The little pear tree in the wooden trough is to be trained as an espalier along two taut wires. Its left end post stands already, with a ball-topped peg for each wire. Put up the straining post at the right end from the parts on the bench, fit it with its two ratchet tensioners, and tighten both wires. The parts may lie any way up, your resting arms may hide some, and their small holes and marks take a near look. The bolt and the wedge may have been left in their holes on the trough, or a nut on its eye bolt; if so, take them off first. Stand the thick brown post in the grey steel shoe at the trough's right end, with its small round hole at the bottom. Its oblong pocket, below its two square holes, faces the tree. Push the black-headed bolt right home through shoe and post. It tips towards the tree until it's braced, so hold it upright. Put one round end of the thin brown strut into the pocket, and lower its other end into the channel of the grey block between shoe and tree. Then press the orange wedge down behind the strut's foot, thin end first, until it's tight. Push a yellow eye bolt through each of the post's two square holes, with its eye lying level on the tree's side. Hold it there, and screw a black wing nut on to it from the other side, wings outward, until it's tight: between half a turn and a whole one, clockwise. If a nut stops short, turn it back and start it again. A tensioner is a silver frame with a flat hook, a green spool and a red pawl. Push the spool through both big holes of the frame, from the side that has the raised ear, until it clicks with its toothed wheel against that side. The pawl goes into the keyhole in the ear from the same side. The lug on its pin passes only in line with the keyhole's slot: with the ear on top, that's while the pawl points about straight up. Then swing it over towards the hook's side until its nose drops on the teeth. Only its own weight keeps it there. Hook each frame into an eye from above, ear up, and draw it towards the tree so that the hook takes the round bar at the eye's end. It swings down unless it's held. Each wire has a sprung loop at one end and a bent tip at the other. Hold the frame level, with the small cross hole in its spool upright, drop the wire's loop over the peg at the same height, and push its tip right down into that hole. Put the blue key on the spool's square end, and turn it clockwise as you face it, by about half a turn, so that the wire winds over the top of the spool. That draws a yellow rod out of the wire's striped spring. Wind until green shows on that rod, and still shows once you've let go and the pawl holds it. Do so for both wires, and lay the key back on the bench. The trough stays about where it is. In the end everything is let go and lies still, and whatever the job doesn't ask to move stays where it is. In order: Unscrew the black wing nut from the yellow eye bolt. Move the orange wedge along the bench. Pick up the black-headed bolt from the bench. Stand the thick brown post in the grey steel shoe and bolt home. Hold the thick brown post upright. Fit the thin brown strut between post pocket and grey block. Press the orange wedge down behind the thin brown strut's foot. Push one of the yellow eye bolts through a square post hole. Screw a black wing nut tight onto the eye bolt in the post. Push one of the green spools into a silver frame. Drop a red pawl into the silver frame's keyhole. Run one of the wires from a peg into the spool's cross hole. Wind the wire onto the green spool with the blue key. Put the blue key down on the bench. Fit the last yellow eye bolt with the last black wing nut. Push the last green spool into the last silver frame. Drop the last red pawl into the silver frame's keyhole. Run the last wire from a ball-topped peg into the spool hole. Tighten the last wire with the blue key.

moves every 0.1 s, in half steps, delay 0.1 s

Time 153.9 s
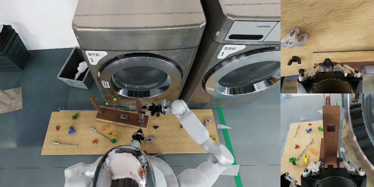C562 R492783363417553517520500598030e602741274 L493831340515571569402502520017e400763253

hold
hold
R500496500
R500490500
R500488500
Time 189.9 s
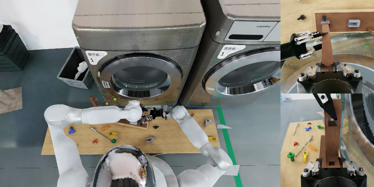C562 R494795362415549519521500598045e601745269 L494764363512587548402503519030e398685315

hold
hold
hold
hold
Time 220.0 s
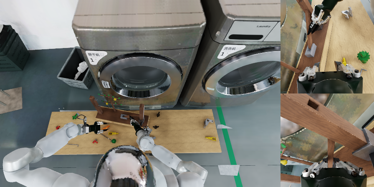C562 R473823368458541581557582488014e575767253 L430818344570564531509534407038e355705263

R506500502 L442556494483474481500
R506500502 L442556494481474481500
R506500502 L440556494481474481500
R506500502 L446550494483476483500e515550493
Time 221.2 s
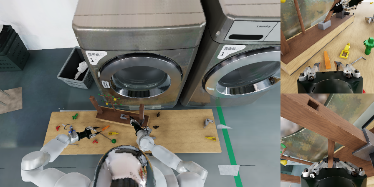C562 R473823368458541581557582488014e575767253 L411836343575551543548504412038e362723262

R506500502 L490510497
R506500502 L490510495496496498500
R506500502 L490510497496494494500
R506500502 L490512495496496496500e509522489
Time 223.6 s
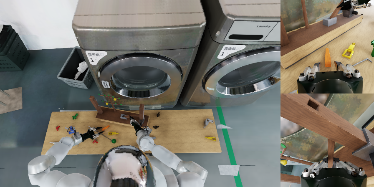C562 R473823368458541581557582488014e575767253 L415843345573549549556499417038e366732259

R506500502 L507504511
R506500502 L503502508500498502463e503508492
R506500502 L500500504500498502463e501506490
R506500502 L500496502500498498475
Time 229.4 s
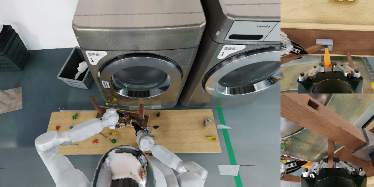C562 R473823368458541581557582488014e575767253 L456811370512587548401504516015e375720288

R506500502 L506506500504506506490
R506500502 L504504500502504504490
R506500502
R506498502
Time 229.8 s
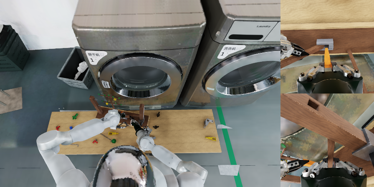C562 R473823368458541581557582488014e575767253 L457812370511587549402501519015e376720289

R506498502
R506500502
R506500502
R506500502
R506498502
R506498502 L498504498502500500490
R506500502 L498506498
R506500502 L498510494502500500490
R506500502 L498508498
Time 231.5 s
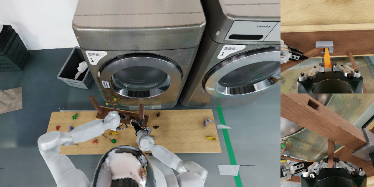C562 R473823368458541581557581488014e575767253 L457816370511586550402501519015e376722289

R506500502 L500510500
R506500502 L500510500
R506498502 L500510500
R506498502 L500510500
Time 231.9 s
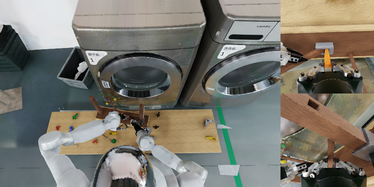C562 R473823368458541581557581488014e575767253 L457817370511586550402501519015e377722289

R506500502 L500510500
R506500502 L500510500
R506500502 L500508500
R506498502 L498506500
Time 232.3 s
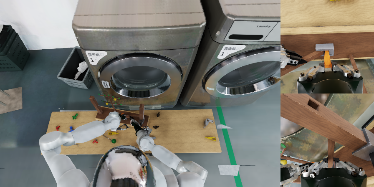C562 R473823368458541581557581488014e575767253 L457819370511586550402501519015e377723289

R506498502
R506500502
R506500502
R506500502
R506498502
R506498502
R506500502
R506500502
R506500502
R504500502
R504500502500500500515
R506500502500500500515
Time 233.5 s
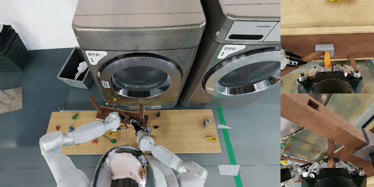C562 R473823368458541581557581488015e575767253 L457820370511586550402501519015e377723289

R504500502500500500513
R494500498
R494500498
R494500498
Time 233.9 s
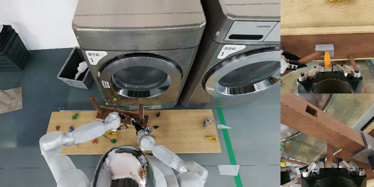C562 R474823369458541581557581488028e575766253 L456820370511586550402501519015e377723289

R496500498
R496500498
hold
hold
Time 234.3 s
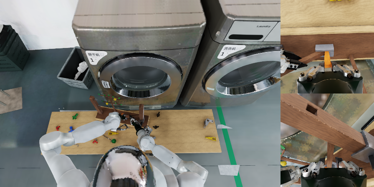C562 R474823369458541581557581488028e575767253 L456820370511586550402501519015e377723289

hold
L502502500
L502506500
L500508500
L500508500
L500508500
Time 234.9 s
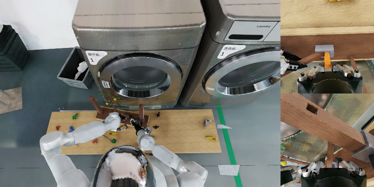C562 R474823369458541581557581488028e575767253 L456821370511586550402501519015e378724289

L500510500
L500510500
L500508500
L500508500
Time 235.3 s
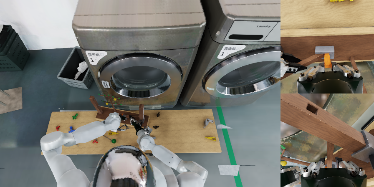C562 R474823369458541581557581488028e575767253 L457822370511586550402501519015e378724289

L500508500
L498510500
L498510500
L498508500
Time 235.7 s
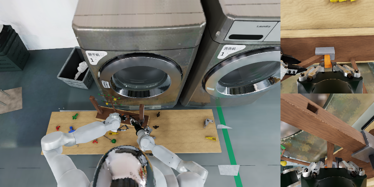C562 R474823369458541581557581488028e575767253 L457824370511586550402501519015e378725289

L498508500
L498506500
L498506498
L498506498
L498506498
L498506498
L498506498
L498506498
L498506498
L497512492
L495516488
L495518486
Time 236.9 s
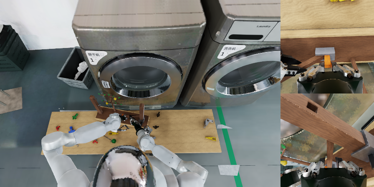C562 R474823369458541581557581488028e575767253 L457824370511585551402501519015e379725289

L493522482494500502490
L493524478492502501490
L492528475492502503490
L490530471492500503490
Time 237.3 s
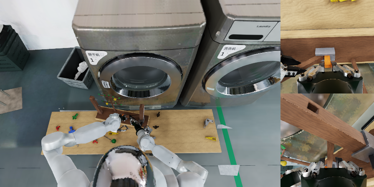C562 R474823369458541581557581488028e575767253 L457825370511585551402501520015e378725288

L488534467492500503490
L488538465492500503490
L488538465492500503490
L488536465490500503490
L488536465490502503490
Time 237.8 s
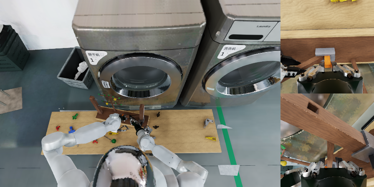C562 R474823369458541581557581488028e575767253 L457825370511585551402501519015e379725288

L488536465490502503490
L488536465492500503490
L488536465492500503490
L488536465492502503490
L488534465490502503490
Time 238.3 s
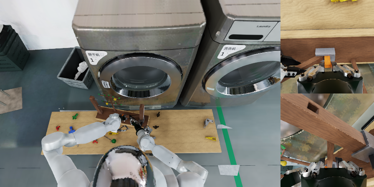C562 R474823369458541581557581488028e575767253 L457825370511585551402502519015e379726288

L488534465490500505490
L488534465490500505490
L488534465490502503490
L488534465490502503490
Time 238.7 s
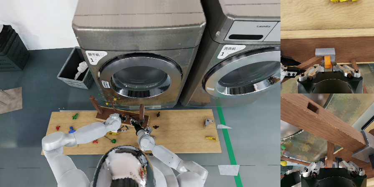C562 R474823369458541581557581488028e575767253 L457825370511585551402501519015e379726288

L488534465492500503490
L488534465492500503490
L488534465492500503490
L488534465490502503490
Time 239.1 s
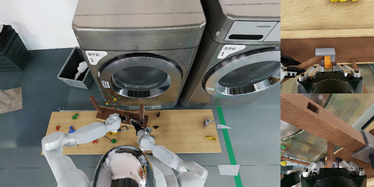C562 R474823369458541581557581488028e575767253 L457825370511585551402502519015e379726288

L488534465490502503490
L488536463490502505490
L487540461490500505490
L487542459490500505490
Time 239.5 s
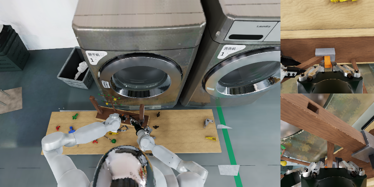C562 R474823369458541581557581488028e575767253 L457825370511585551402501519015e379725288

L485544457490502503490
L485546455488502503490
L483548453488500505490
L483548453488500505490
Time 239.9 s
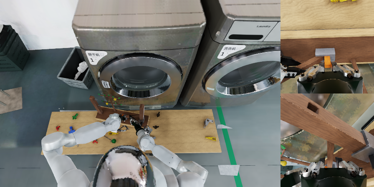C562 R474823369458541581557581488028e575767253 L457825370511585551402501519015e378726288

L483546453488500505490
L483546453488500505490
L483546453488500505490
L483546453488500505490
L483546453488502505490
L483546453488502505490
L483546453488500505490
L492526475494500504490
L498504498498500502490
L498506496498500500514
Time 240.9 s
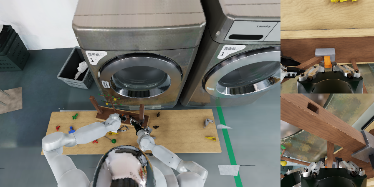C562 R474823369458541581557581488028e575767253 L457825370511585551402501519015e379726288

L496508494498500502514
L496508494498500502512
hold
hold
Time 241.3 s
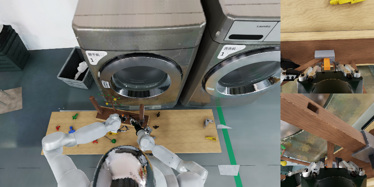C562 R474823369458541581557581488028e576766253 L456826369510586550402501519028e379726288

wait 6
R511490481
R523482459500502500500
R540480449496506496500
R546478447492506495500
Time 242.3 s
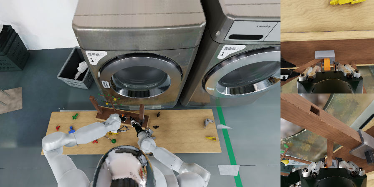C562 R478820362460543581557581485028e580765249 L456826369510586550402501519028e379726289

R528478468494504498500
R538482472492508495500
R551482463488512495500
R551482459488510495500
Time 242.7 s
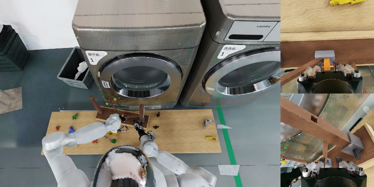C562 R486817354466550580559577476028e586762244 L456826369510586550402501519028e379726289

R553482463488510495500
R561484464486514495500e524484468
R563484462484514493500e522486467
R562484466484514493500
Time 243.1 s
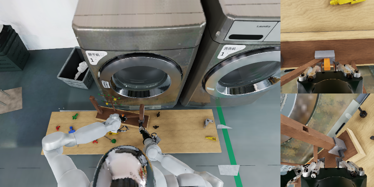C562 R496815346474559577559572465028e592759239 L456826369510586550402501519028e379726289

R564484470486514495500
R566488468484516495500
R541490483492510497500
R539490485492508497500
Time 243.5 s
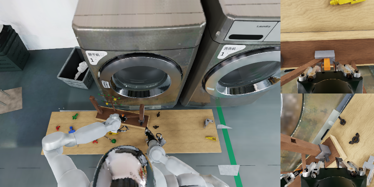C562 R508813340485568572558565451028e597755235 L456826369510586550402501519028e379726289

R558496474486514495500
R568490473484516495500
R568492473484514497500
R572492477486516497500e520480475
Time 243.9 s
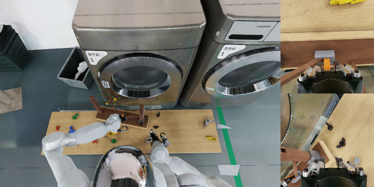C562 R519813334492576565554558439028e600753233 L456826369510586550402501519028e379726289

R572494475486516495500e514484475
R570494477486516497500
R572496479486516497500
R575496481486516497500
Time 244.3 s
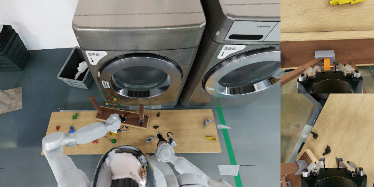C562 R534813327502583555547548426028e605748229 L456826369510586550402501519028e379726289

R575498483486516497500
R577498485486518497500e515480483
R577500483486518497500e513480481
R547498493492510497500
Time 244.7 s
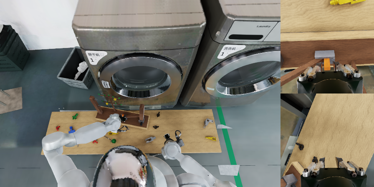C562 R549813322509589544538538416028e609743226 L456826369510586550402501519028e379726289

R548498495492510499500
R563504488488514501500
R583504490488516497500
R583506492488516497500
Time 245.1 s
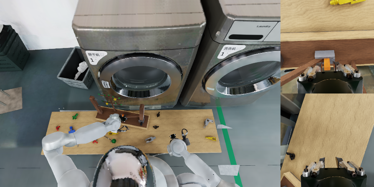C562 R559814320511593536530532410028e612739225 L456826369510586550402501519028e379726289

R581508493488516499500
R583508494488518501500
R584508496488518501500
R584510498490516499500
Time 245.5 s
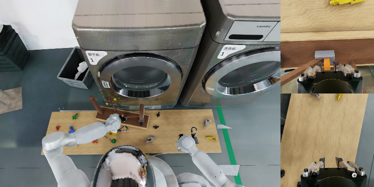C562 R574816317513596526519523405028e616733223 L456826369510586550402501519028e379726289

R582510498490516501500e524462506
R580512499490516503500e525460510
R588512504490514499500
R582514502490514501500
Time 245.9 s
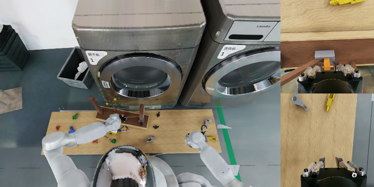C562 R589819316513598517509516402028e619727224 L456826369510586550402501519028e379726289

R580516503492516503500
R582518506492516503500e511480511
R580520505492516503500e511482515
R584518510492514503500
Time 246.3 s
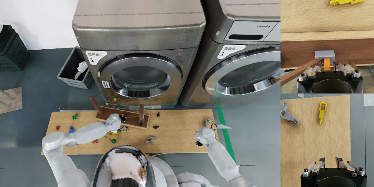C562 R603823317510599509498509400028e620726225 L456826369510586550402501519028e379726289

R578520509494512506500
R580522509494514506500
R575524513494514506500
R571528515494512506500
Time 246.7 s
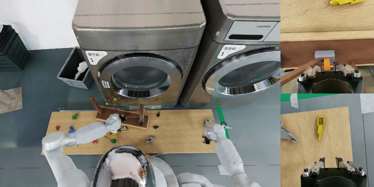C562 R618827319506600504490504401028e620727229 L456826369510586550402501519028e379726289

R563528510494512506500e484532525
R542520505496510504500e485528515
R530518508498508504500
R531516510498504504500
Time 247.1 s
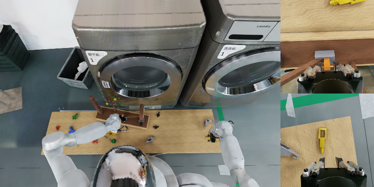C562 R626831321503600501484501401028e618731233 L456826369510586550402501519028e379726289

R532516508498506504500
R524514506498506504500
R518512505
R514510503
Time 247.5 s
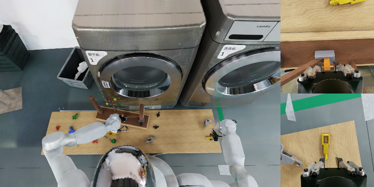C562 R632834324500600500481500402028e617733237 L456826369510586550402501519028e379726289

R512508503
R514508505500502502500
R514508505
R514508505498504502500
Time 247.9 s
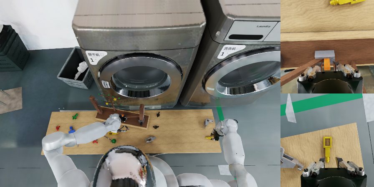C562 R634835325499600499481499402028e616734239 L456826369510586550402501519028e379726289

R508506505e491512509
R504504500
hold
hold
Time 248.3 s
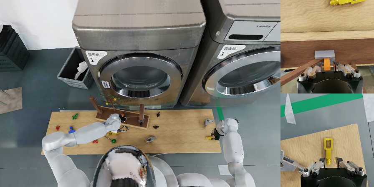C562 R635836325498600498480498402028e615736241 L456826369510586550402501519028e379726289

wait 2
R504510502
R506524504
R504532502
R500530498
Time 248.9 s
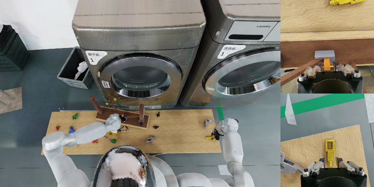C562 R636839326499600499480498402028e615737242 L456826369510586550402501519028e379726289

R500522500
R500518500
R498516500
R498516498
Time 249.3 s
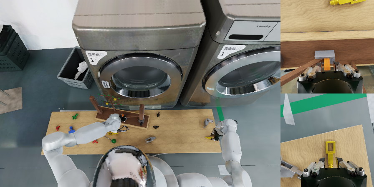C562 R636843326499600499479498402028e613738244 L456826369510586550402501519028e379726289

R498514500
R498514500
R498514500
R498508500500498500472
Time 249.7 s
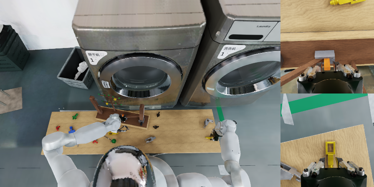C562 R636845326499600499479498402028e613739244 L456826369510586550402501519028e379726289

R498504500500500500472
R500502502500500500482
R500502502500500500486
R500502500500500500486
